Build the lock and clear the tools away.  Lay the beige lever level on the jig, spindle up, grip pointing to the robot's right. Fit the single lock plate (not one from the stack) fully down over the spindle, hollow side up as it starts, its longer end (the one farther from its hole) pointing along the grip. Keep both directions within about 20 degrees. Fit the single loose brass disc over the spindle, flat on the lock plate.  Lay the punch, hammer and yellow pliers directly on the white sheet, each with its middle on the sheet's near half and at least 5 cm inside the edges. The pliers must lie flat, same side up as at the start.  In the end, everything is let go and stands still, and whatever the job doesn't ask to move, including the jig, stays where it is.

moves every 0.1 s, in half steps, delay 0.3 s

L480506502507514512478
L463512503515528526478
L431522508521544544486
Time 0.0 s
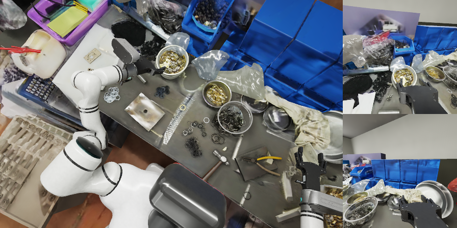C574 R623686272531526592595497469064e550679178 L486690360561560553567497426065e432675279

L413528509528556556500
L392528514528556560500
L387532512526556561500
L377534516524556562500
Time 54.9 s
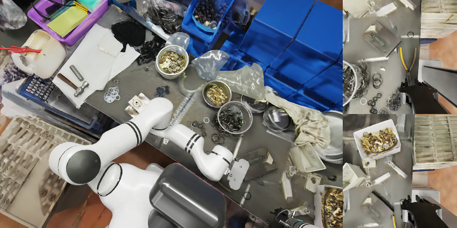C574 R591709214500600500452500412025e595639163 L537724256508600495451499413032e490652291

hold
L506516499
L510534497
L510538494
L509534492e512484500
L506526494e514476508
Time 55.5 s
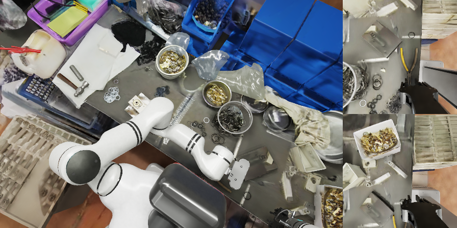C574 R591709214500600500452500412025e595639163 L539727257508600495452500412032e490651291

L505514501
L504510502502502499469
L502508499500502500469
L501504497500500500481e508482507
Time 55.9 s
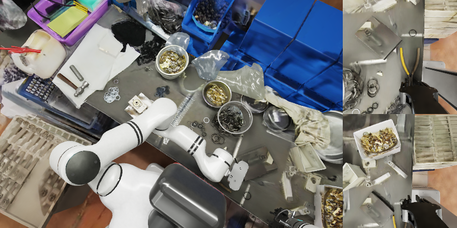C574 R591709214500600500452500412025e595639163 L540733256508600495452500413032e491650291

L502502499500500500488e508480507
L502502499500500500488
L502502499500500500488
hold
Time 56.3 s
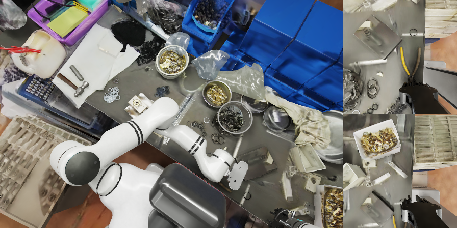C574 R591709214500600500452500412025e595639163 L540734256508600496451500413014e492648291

hold
L502466499
L502430499
L491422544501480497490
L475434596502462499490
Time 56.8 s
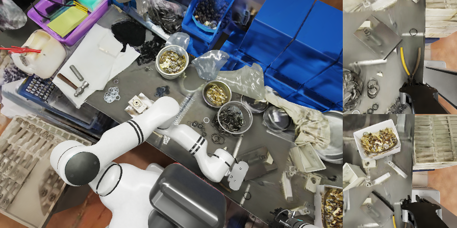C574 R591709214500600500452500412025e595639163 L539732256507600496451500413014e492646293

L464438625503452501490e439462579
L461434620500450500490e434462573
L455446621499452498490
L449462627502450499490
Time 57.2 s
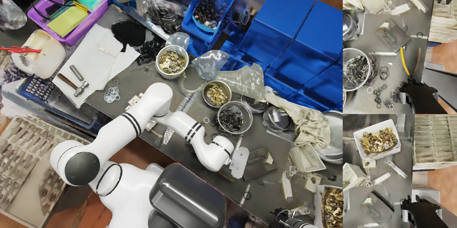C574 R591709214500600500452500412025e595639163 L535717270508600498472500404014e486640302

L437476627501450502490
L432480622500450500490
L423482619500450500490
L419480616500450500490
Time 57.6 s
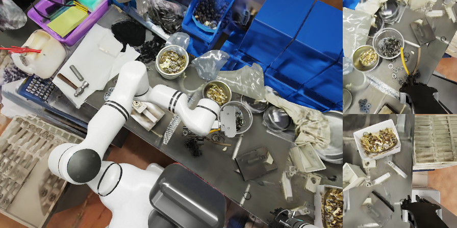C574 R591709214500600500452500412025e595639163 L523708298509600501511500401014e468635315

L414480610500450500490e409502511
L409480606500448500490e412502505
L398490599500450500490
L393492594500450500490
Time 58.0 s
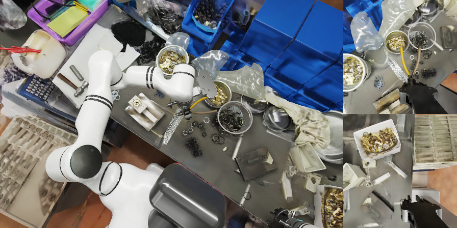C574 R591709214500600500452500412025e595639163 L509704318508600503541499409014e451633319

L388496586501450502490
L385498581503450501490
L380500572500450500490
L374500566500450500490e429500474
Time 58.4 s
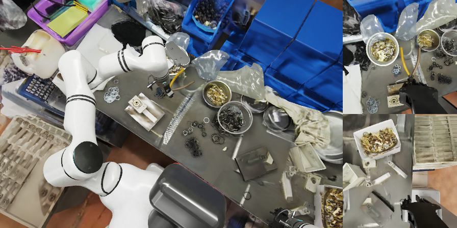C574 R591709214500600500452500412025e595639163 L485702339506600506573500432014e432632317

L372502558500450500490e434504469
L367506549500450500490
L366522541501450502490
L370536536501450502490
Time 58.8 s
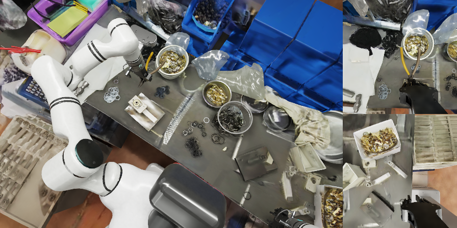C574 R591709214500600500452500412025e595639163 L463703350504600507591499458014e420631313

L370544527500450500490
L371544524500450500490
L368544516500450500490
L372544514500452500490
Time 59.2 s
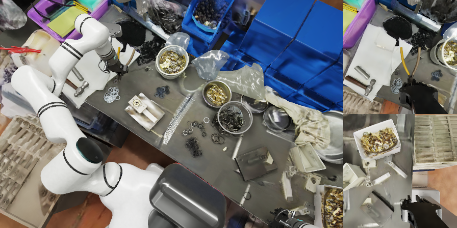C574 R591709214500600500452500412025e595639163 L437709358501600508600500493014e410632307

L391550508501458502490
L415552505503464501490
L455548503502482499490
L481542499
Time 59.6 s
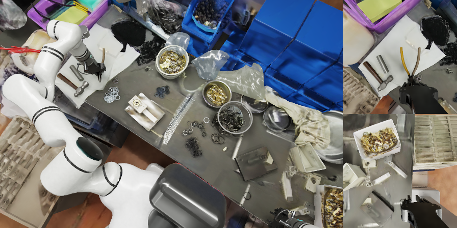C574 R591709214500600500452500412025e595639163 L410719361497600508596501528014e405634303

L501522502
L501506502
L500500504
hold
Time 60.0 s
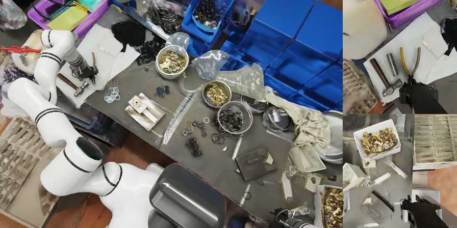C574 R591709214500600500452500412025e595639163 L404727361497600508594500535014e406637302

hold
hold
hold
L502514499500498500490
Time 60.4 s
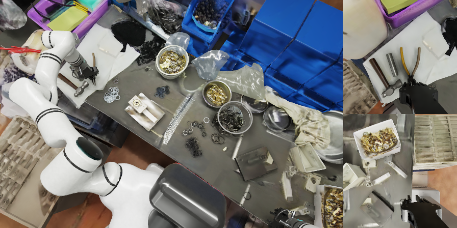C574 R591709214500600500452500412025e595639163 L404727361497600508594500535014e406638302

L503530498
L504530495
L503522498
L500510500500498500514
L500504500500498500513
L500502500500500500510
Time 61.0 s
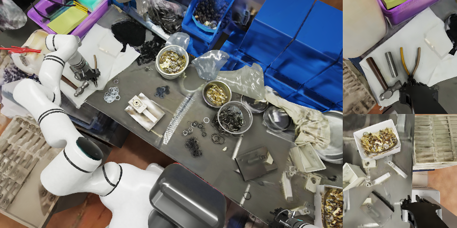C574 R591709214500600500452500412025e595639163 L405732361497600508593500536014e407640302

hold
hold
hold
L499466498
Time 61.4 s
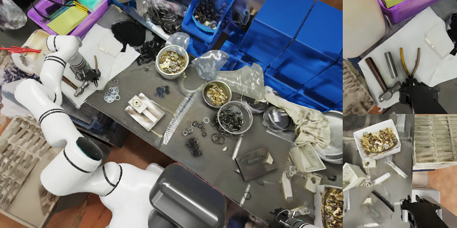C574 R591709214500600500452500412025e595639163 L405732361497600509593500536025e407640302

L500432500
L518412492496500498526
L538410478491500496526
L543422478491500496516
L537432483492500498500
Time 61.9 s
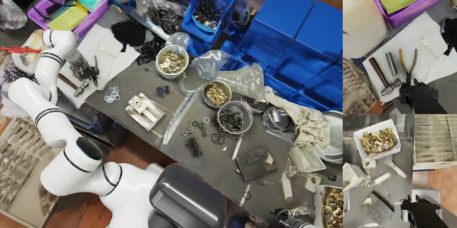C574 R591709214500600500452500412025e595639163 L407722360498600507593500537034e406636302

L525452488495500499500
L520466495496500498500
L510484497
L504494500
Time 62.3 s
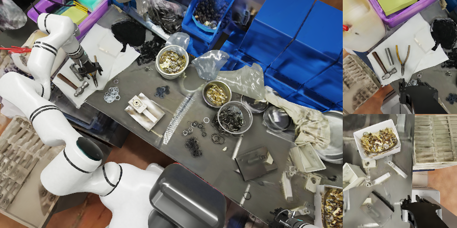C574 R591709214500600500452500412025e595639163 L415708355500600500593500537050e405629304

hold
hold
hold
hold
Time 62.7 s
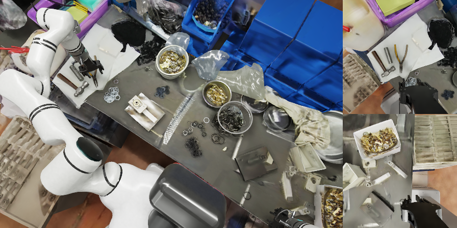C574 R591709214500600500452500412025e595639163 L416706355500600500593500537050e405628305

hold
hold
hold
hold
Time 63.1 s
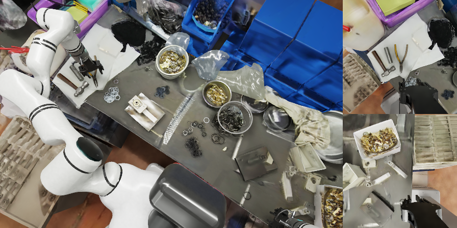C574 R591709214500600500452500412025e595639163 L416706355500600499593500537050e405628305

hold
hold
hold
hold
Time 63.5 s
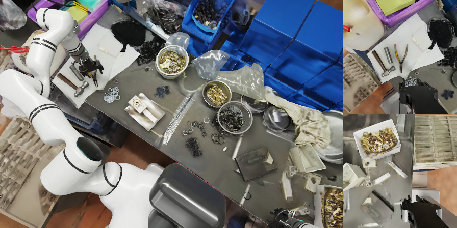C574 R591709214500600500452500412025e595639163 L416706355500600500593500537050e405628304

done
